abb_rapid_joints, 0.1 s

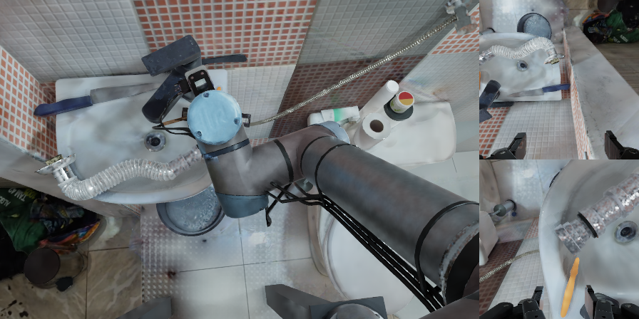R joints 105 -73 126 -165 -98 25, 506 -49 61, 41 -3 -91, 18 98 4, 50. L joints 71 -127 112 -104 -81 -15, 378 345 432, 50 -1 -86, 2 100 1, 88. Camera 190 -33 776, 28 -8 -96, -11 -99 5
T_ROB_R: MoveAbsJ [105.5,-73.3,126.2,-165.5,-97.9,25.5], vmax, fine, tool0;
T_ROB_R: g_MoveTo 50.1;
T_ROB_L: MoveAbsJ [71.0,-126.6,111.8,-103.6,-81.0,-14.7], vmax, fine, tool0;
T_ROB_L: g_MoveTo 87.6;

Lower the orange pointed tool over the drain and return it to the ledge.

T_ROB_R: MoveAbsJ [106.0,-71.5,125.8,-166.8,-98.2,26.0], vmax, fine, tool0;
T_ROB_R: g_MoveTo 50.6;
